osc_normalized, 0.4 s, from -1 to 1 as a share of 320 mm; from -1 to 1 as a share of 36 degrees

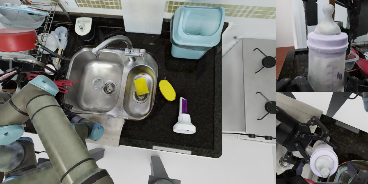R 331 311 186, 1 1 -100, -37 93 0, 88. L 332 317 97, 23 93 -30, 97 -24 0, 63. Camera 303 -196 887, 23 9 -97, 13 -99 -6

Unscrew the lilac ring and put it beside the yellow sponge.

[0.000, 0.000, -0.019, 0.005, -0.001, -0.003, -0.09, 0.000, 0.000, 0.000, 0.000, 0.000, 0.000, 0.46]
